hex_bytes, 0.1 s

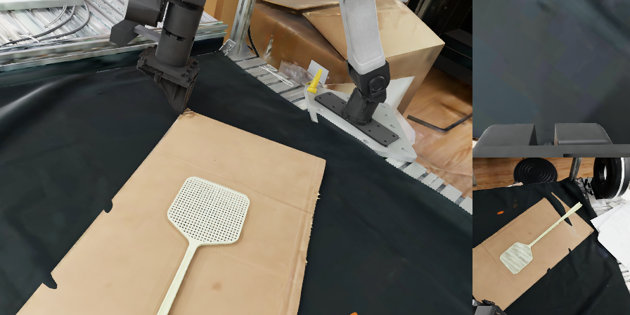R -9 423 645, -12 99 -2, 21 5 98, 0. Camera 445, 15 62 77, 97 -23 0

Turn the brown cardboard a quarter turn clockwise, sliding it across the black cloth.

7648207EA7F37FD84BFFF
